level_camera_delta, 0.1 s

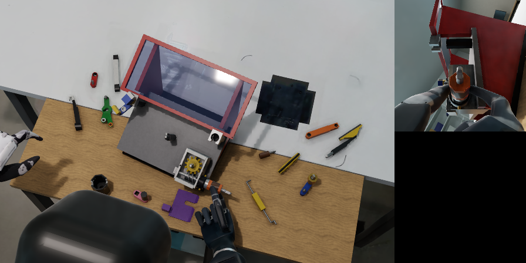R 38 1236 418, -27 -34 90, 16 91 39, 22, tips 2 90 168, 1 135 181, -12 97 120, -32 101 120, -51 103 119. L -345 1100 458, 65 68 35, 18 -58 80, 35, tips -13 107 157, -14 163 162, 5 116 106, 20 117 104, 41 119 105. Camera 1315, 0 91 41, 100 0 0

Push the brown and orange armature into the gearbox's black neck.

R487501502503502504478t500500500i500500500 L500500500500500500505t500501500i500499500
